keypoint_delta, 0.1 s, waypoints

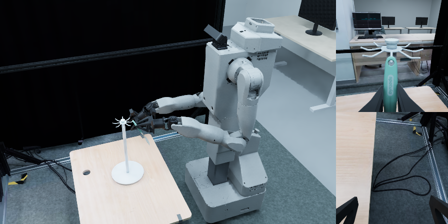R -277 1355 1813, -77 61 -17, -32 -14 94, 89. L -175 1066 1424, -98 -5 -18, -18 -1 98, 17. Base. Camera 1447, 0 56 83, 100 0 0

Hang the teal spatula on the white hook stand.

R500500500 L498500498503500483497500517 B500500500
